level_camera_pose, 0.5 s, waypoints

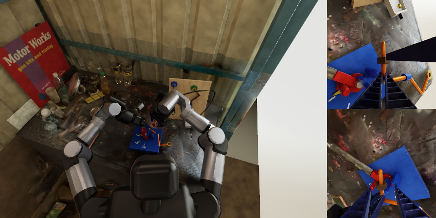R -50 886 604, -26 93 24, 72 36 -60, 42. L -83 905 590, 73 68 8, 61 -59 -52, 7. Camera 1040, 0 78 63, 100 0 0
R488721401474593524572536440042 L479726397573568508561441448007

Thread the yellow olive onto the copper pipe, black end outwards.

R504720405484595527574530439022 L479726397573568507560440447000
